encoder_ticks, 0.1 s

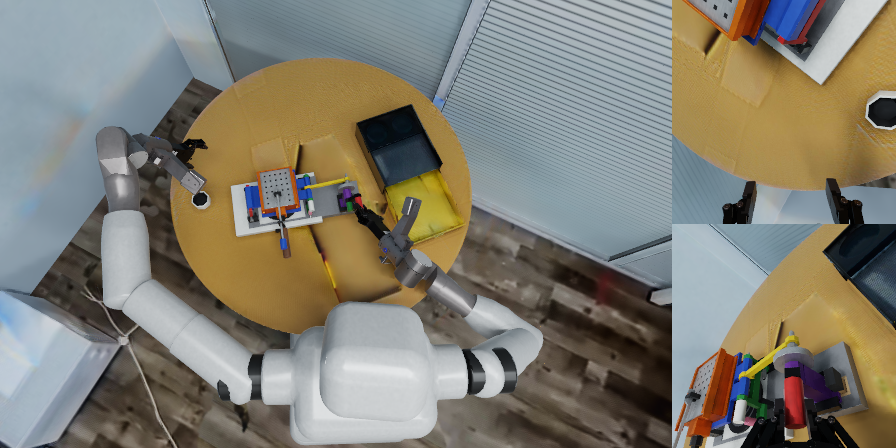R joints 13 41 -49 -121 84 -2 -36, 449 -30 126, 80 49 -35, 12 -70 -71, 19. L joints -97 53 100 -42 2 -56 -58, 587 440 207, 36 -27 -89, -62 65 -44, 65. Camera 38 52 1227, 31 -1 -95, -2 -100 0
2202,2517,1488,677,3008,2023,1634,19,940,2645,3182,1566,2065,1409,1392,65

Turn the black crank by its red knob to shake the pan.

2185,2535,1490,700,3008,2010,1673,12,940,2645,3182,1566,2065,1409,1392,65
